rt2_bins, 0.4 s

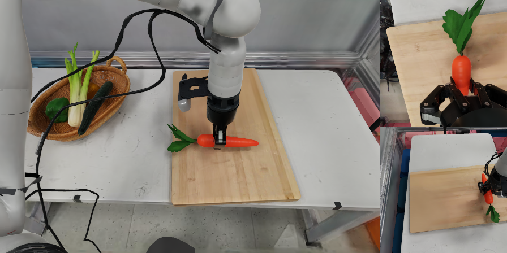R 457 -71 72, 0 -1 -100, 89 46 -1, 35. Camera 98 -204 619, 52 33 -78, 51 -86 -2

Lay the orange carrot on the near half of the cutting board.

0 124 117 104 129 128 135 255
